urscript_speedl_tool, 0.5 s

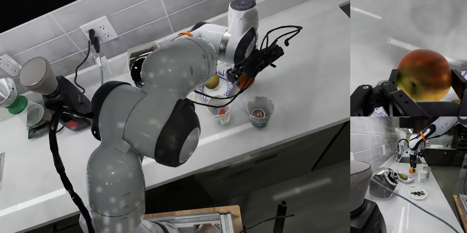R 53 846 595, -1 100 -1, -82 -1 -57, 75. Camera 925, -23 85 47, 97 26 0

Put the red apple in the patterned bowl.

speedl(in_tool([-0.053, 0.078, -0.017, 0.00, -0.01, 0.04]), a=5)
rq_move(96)
